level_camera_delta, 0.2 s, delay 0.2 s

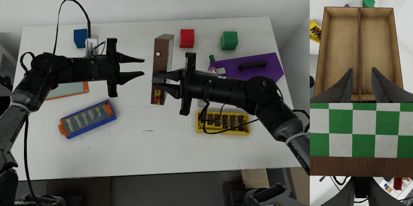R 7 543 275, -92 26 29, -6 64 -76, 14. L -45 582 330, 89 38 26, 5 -65 75, 25. Camera 853, 0 93 37, 100 0 0

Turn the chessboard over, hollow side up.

R500500500500500500486 L522512506499502499501
